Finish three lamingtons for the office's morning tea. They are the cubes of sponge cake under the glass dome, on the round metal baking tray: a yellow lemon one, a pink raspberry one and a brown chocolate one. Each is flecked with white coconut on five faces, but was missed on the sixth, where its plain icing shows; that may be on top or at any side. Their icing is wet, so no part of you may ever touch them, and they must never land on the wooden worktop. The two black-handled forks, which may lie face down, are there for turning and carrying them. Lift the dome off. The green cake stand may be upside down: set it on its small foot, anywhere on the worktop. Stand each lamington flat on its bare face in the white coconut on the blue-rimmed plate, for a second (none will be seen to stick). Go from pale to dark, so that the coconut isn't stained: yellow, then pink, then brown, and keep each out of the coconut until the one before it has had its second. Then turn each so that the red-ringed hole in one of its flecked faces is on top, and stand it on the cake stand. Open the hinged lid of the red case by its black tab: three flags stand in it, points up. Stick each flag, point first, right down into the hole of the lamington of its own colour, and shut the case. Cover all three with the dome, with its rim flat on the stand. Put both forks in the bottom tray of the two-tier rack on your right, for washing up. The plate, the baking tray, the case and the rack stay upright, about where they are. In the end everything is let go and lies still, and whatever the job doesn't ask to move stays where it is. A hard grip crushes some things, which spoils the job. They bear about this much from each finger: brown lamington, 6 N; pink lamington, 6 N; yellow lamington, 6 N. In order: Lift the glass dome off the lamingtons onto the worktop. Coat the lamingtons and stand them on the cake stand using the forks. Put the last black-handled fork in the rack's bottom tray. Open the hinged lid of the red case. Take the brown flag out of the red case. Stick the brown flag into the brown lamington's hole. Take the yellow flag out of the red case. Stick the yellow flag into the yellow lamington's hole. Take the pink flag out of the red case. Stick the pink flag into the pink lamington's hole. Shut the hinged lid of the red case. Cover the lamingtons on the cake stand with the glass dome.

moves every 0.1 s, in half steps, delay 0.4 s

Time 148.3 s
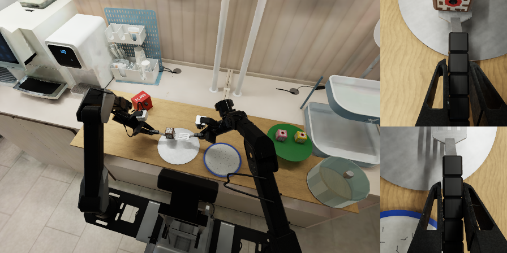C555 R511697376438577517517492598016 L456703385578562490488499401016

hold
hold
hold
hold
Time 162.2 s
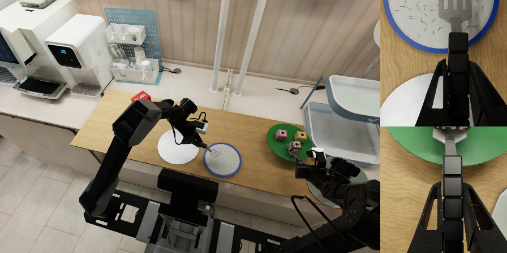C555 R614691338501567574600501497016 L513691361557579479466500406016

R501484518467500501490
R502478522469500500490
R500478523469498502490
R501488510482500501490
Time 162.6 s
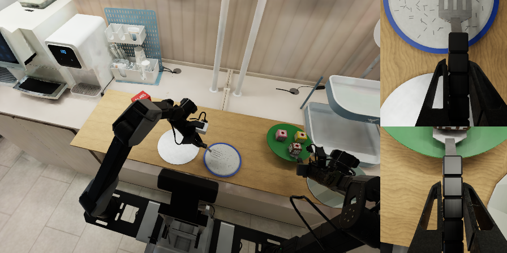C555 R615692338502579561600502495016 L513691361557579479466500406016

R499498498
R497504480
R497502472
R498504468499500498490
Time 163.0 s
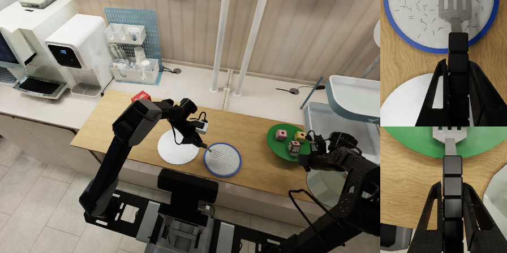C555 R615688340501590544600502495016 L513691361557579479466500406016

R501506465503500497490
R501506465
R499504465502502499490
R499498471504502501490
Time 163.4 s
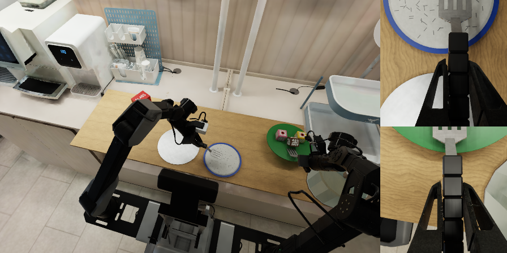C555 R614687338501590543600502495016 L513691361557579479466500406016

R500492475
R500494485
R500500492
R499504496
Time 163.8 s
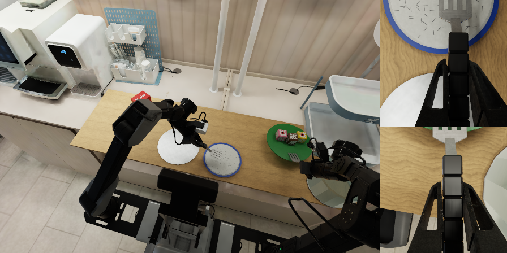C555 R614688332501589545600501495016 L513691361557579479466500406016

R501504498
hold
hold
hold
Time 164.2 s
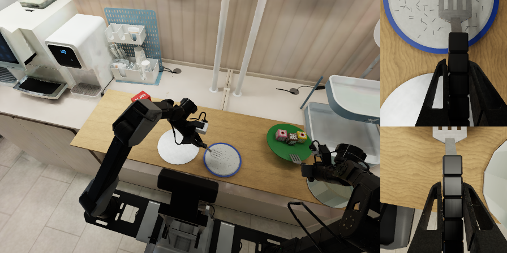C555 R614686329501588547600501495016 L513691361557579479466500406016

hold
R500484492506500498490
R498466484512500499490
R494460508520524511490
R492468533521546523490
R488474547520552530490
R479476547518550530490
R479472545520550528490
R479468545522550527490
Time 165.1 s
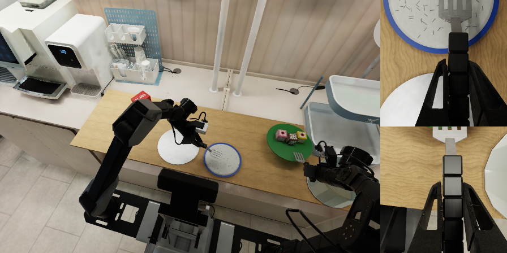C555 R614681329503584554598508482016 L513691361557579479466500406016

R476466544522550527490
R476466544520550528490
R476466542520548528490
R476464544520548528490
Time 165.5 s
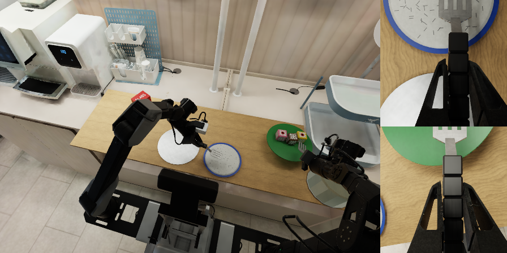C555 R612677338508578563578534448016 L513691361557579479466500406016

R478464547522550527490
R478466549522550527490
R478474549520550530490
R480478551518550530490
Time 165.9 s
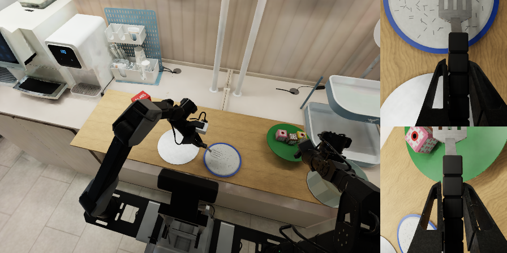C555 R608671345518572567543556429016 L513691361557579479466500406016

R483480552518550530490
R484482556518550528490
R487486559518550528490
R488492563518550530490
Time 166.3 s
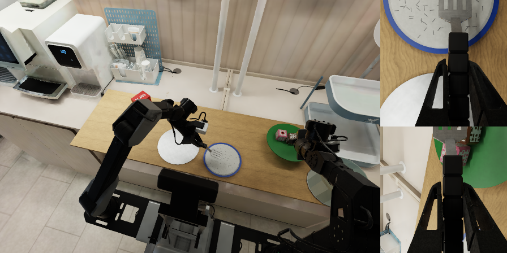C555 R606665354530567568500571430016 L513691361557579479466500406016

R495498566518550530490
R498502569518550528490
R502506562514542523490
R500508554511532518490
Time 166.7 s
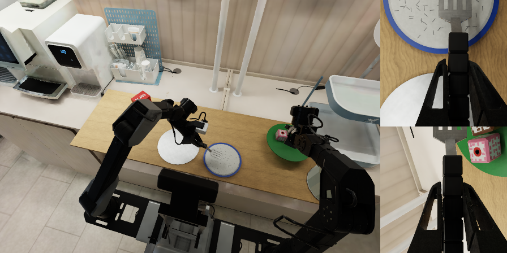C555 R604662364541566563458575449016 L513691361557579479466500406016

R503506541510524514490
R501502533509518510490
R499500521505512505490
R498500515503508503490
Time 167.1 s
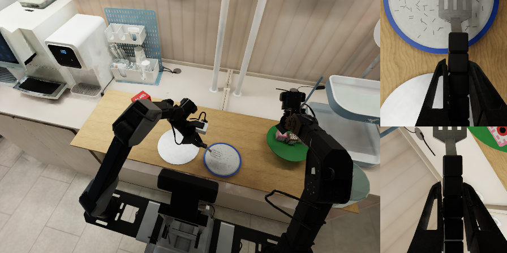C555 R605663375548568555431568476016 L513691361557579479466500406016

R494500508
R495500505
R495498503
R495500503
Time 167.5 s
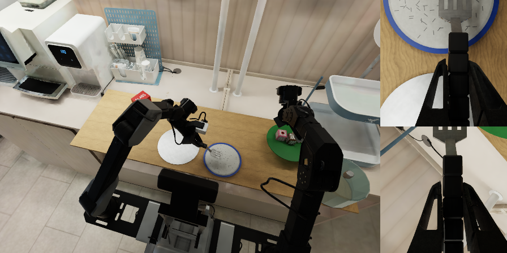C555 R606664380550569552425565488016 L513691361557579479466500406016

R494500502
R496500501
hold
hold
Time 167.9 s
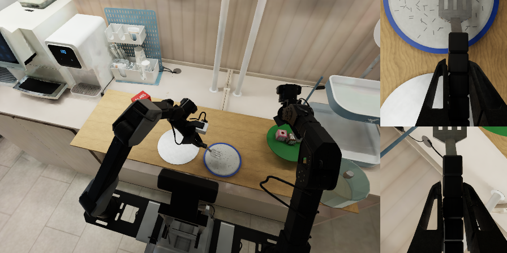C555 R606664381550569552424564489016 L513691361557579479466500406016

hold
R493510504
R488520507
R489528505
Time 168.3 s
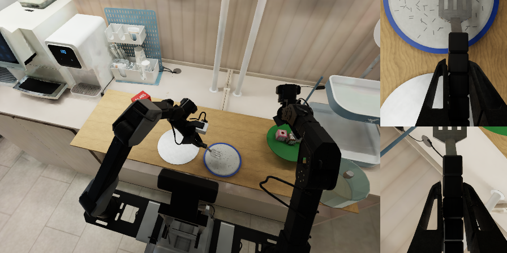C555 R606664381551569552424564489016 L513691361557579479466500406016

R496530499
R500524494
R500516492
R501506487
R500496485
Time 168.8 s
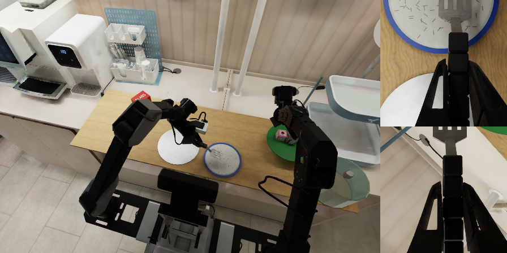C555 R604667382551569552424564489016 L513691361557579479466500406016

R499488488
R499486488
R498484486
R498482484
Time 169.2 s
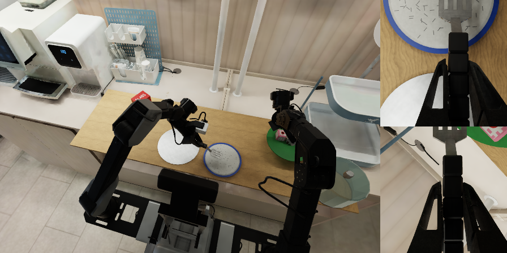C555 R604671380551570551424564488016 L513691361557579479466500406016

R499480482
R499482480
R498484476
R497486472
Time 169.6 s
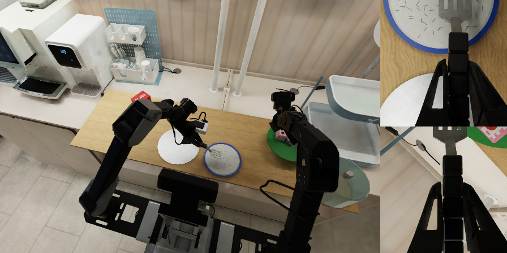C555 R604670378551569551424564489016 L513691361557579479466500406016

R496488470
R497490472
R497490474
R498492476
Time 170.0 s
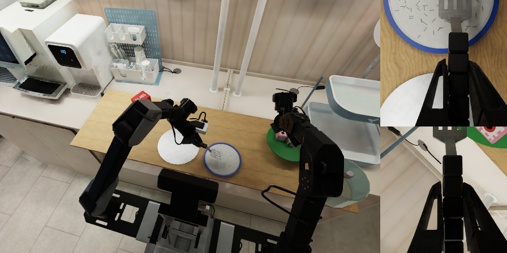C555 R603667374551569551424564489016 L513691361557579479466500406016

R499484480
R497478482
R498474486
R497472490
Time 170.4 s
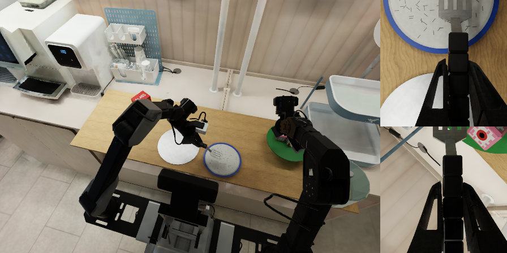C555 R603667369551569551424564489016 L513691361557579479466500406016

R501476496
R499480498
R501486498
R499490498
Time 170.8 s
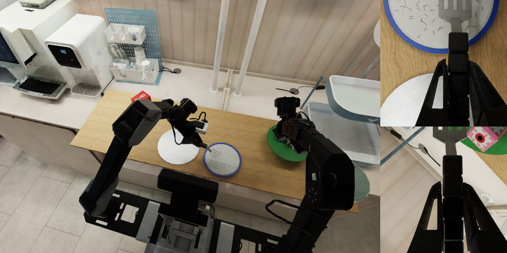C555 R602664366551570551424564488016 L513691361557579479466500406016

R499494498
R499494498
R501494498
R501494498
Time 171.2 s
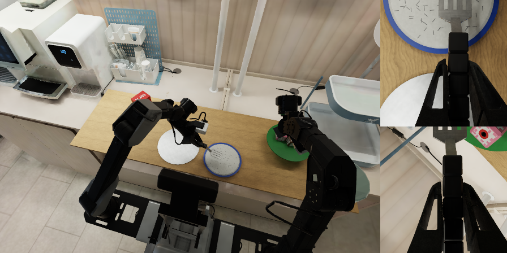C555 R602662366551570551424564489016 L513691361557579479466500406016

R501496498
hold
hold
hold
R534500512505490511490
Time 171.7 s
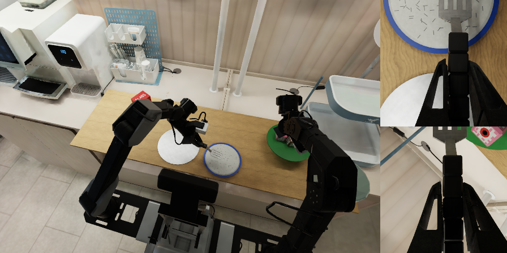C555 R602661366551569552424564489016 L513691361557579479466500406016

R566500524508478523490
R599496523511480526490
R601498523511482526490
R596498526511480526490
R596506526507478527490
R598508526507480527490
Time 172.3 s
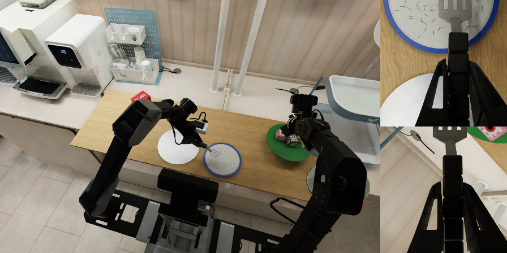C555 R608661369537572559420556481016 L513691361557579479466500406016

R598504527509480527490
R592514525508480523490
R583520523508484521490
R552520515506490513490
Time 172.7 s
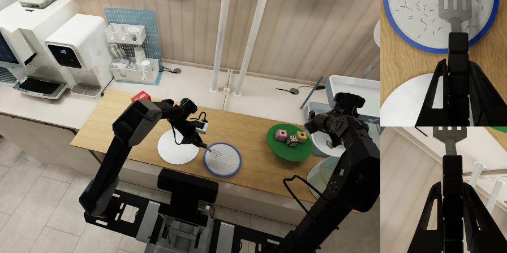C555 R625660374511572569414542470016 L513691361557579479466500406016

R530534511504494507490
R518550506503496503490
R506560500
R503562495
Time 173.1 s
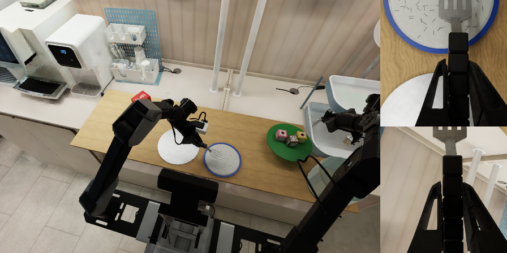C555 R640662378492569572413530461016 L513691361557579479466500406016

R496552493
R489542490
R485522490
R483506490
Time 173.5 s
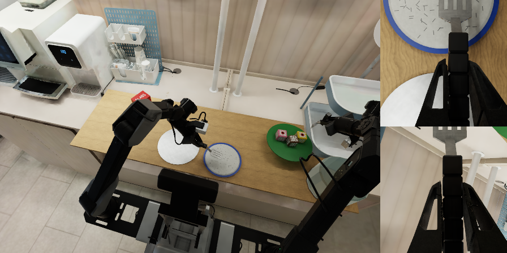C555 R643671380489567573414530459016 L513691361557579479466500406016

R481498491
R481496491
R473500491
R468502490
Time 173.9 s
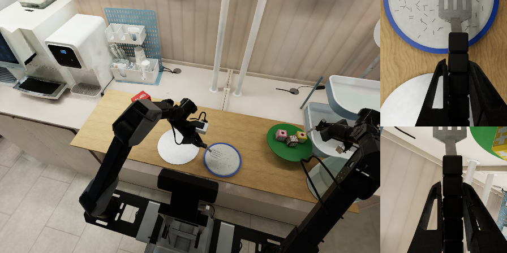C555 R642679378488568573413529459016 L513691361557579479466500406016

R463504487
R457506487498498507490
R466508490496498507490
R476510494495496505490
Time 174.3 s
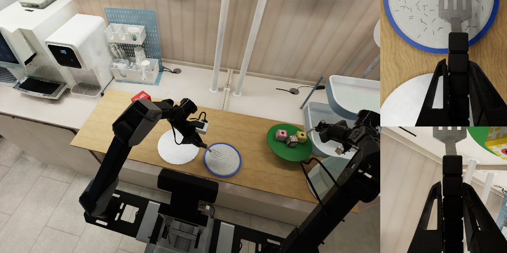C555 R640677377491567574414531461016 L513691361557579479466500406016

R482512496495496505490
R483512498495496505490
R483512498495496505490
R485512498497496505490
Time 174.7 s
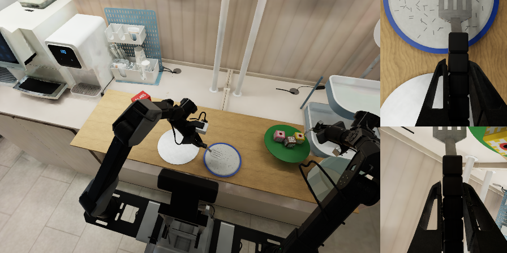C555 R636676375491566574413532461016 L513691361557579479466500406016

R485510498
R489508499
R491506498
R496504499
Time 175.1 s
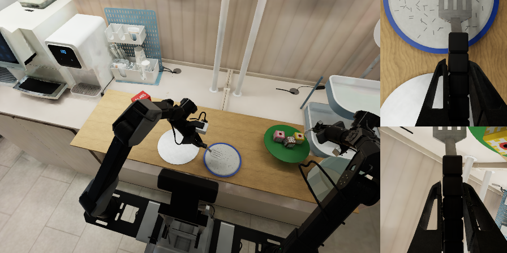C555 R636676375491566574413531461016 L513691361557579479466500406016

R500504500
hold
hold
R495504497
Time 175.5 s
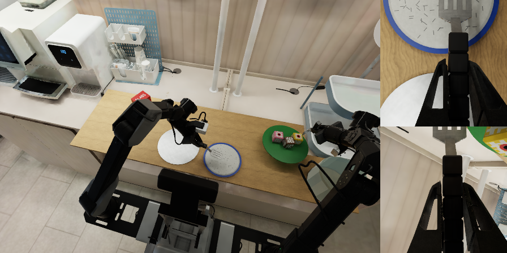C555 R634677375489567574414530460016 L513691361557579479466500406016

R488502495
R479502491
R472498489
R465494485
R460494482
R453494479
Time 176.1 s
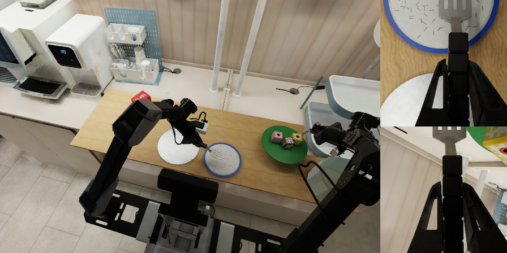C555 R633678374488567573413529459016 L513691361557579479466500406016

R449492479
R449492479
R449494479
R451492478
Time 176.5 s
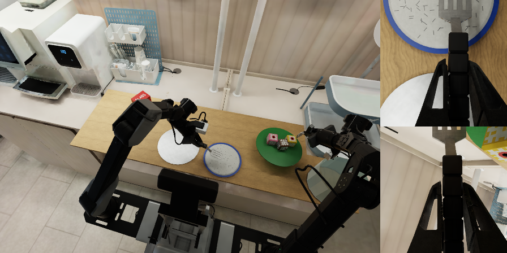C555 R626679371487567573413528459016 L513691361557579479466500406016

R451492478
R456492481
R458492482
R465492485
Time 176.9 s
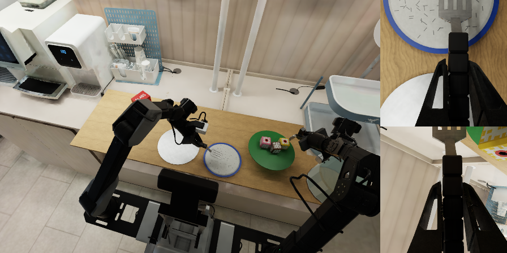C555 R616679367488568573413528459016 L513691361557579479466500406016

R470492487
R481492493
R488490495
R496490499
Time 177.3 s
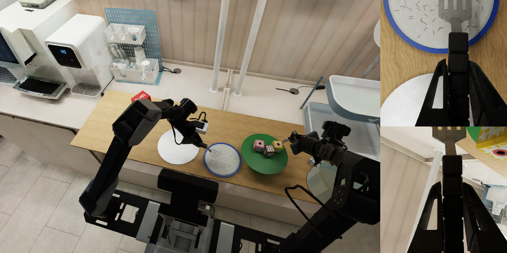C555 R606679363488568572413528459016 L513691361557579479466500406016

R500490500
R502492501
R502492501
R502492501
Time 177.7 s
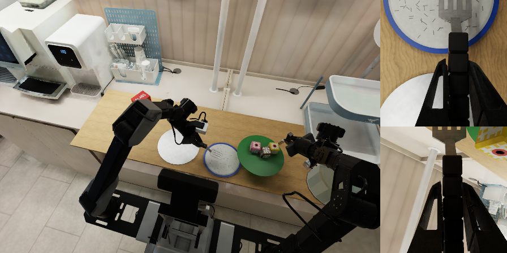C555 R602679362487568572413528459016 L513691361557579479466500406016

R502490501
R502492501
R503492503
R505494503
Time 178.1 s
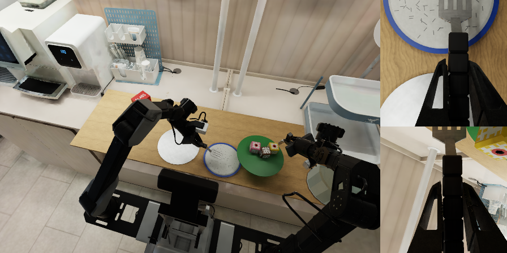C555 R602679361487568572413528459016 L513691361557579479466500406016

R505494503
R503494503
R503494503
R502496501
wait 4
R507492504 L496452476491494498490
R514484505 L493404450483488498490
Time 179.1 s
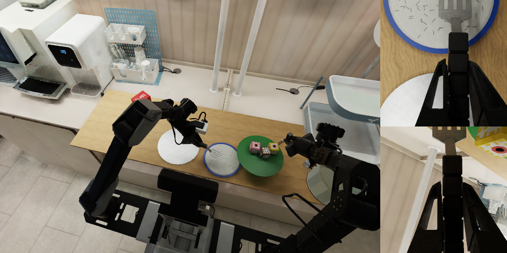C555 R602678361488568573413528459016 L513691361557579479466500406016

R514460505 L513374434478482496490
R509440502 L533374431473480493490
R502420501 L574426435469480492490
R498414501 L603470445465476495490
R454434500494510487490 L620524460470482496490
R413454500486518477490 L621554474476486496490
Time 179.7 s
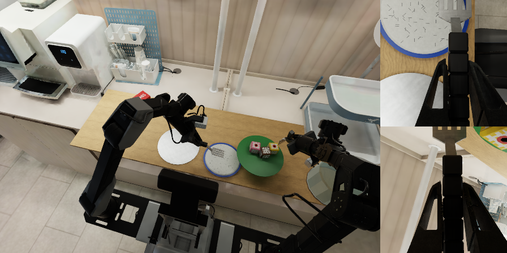C555 R603674362487568572413527458016 L513675352560576474478485404016

R374462503482512472490 L615576490479488497490
R377466504482512472490 L612584495483490498490
R402496504486508479490 L591574500487494497490
R425528506490504484490 L572562499491496498490
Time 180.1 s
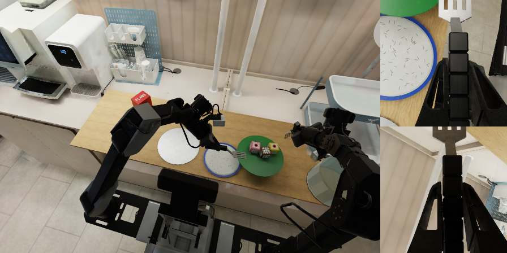C555 R600661362497571570412532464016 L532670343568567469494463407016

R454544500488506487490 L552540503495496497490
R467536501489504490490 L540526504497496497490
R477524500492502494490 L527516501
R486516502497502495490 L521512501
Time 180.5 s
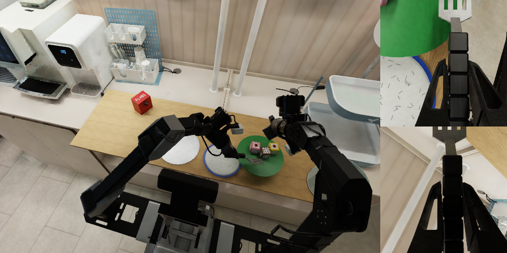C555 R579655362515576564415543469016 L552685342570562466500452412016

R494510502 L512504499
R496508501 L506500498
R500506500
R500506500
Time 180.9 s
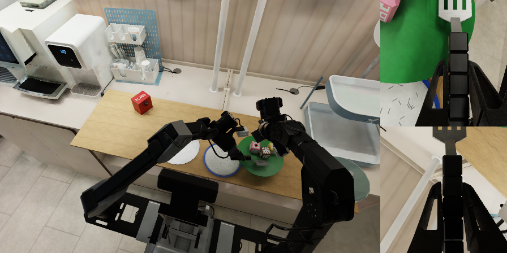C555 R573661362522578559417546469016 L559691343572561466501450414016

R501506502
R501506502
R500506500
hold
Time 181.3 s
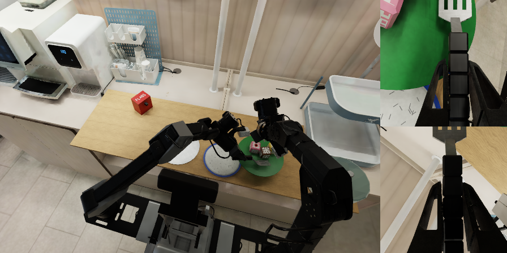C555 R572661362522578559417547469016 L560691343572560466501450413016

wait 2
R502508499 L500506506496500499490
R502516499 L499514513492500500490
R501522498 L497516519494500500490
R501524498 L497514526
R503522495 L497504521
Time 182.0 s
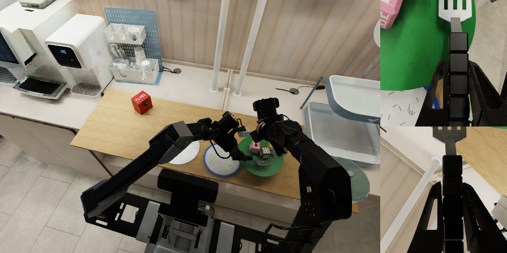C555 R572662362523578558417547469016 L560691343572560466501450414016

R502518491 L500500515
R503510487 L500498506
R502500483 L499498504
R500492484 L499500502504500499490
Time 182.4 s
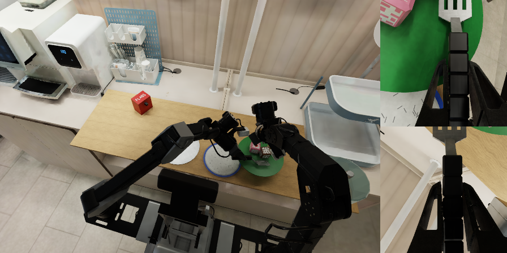C555 R572666362523578558417547469016 L560693345572560464502447415016

R500490485 L498500501510500499490
R500488484 L497500497519502501490
R501488481 L499498496525502500490
R500488477 L501496496527500499490
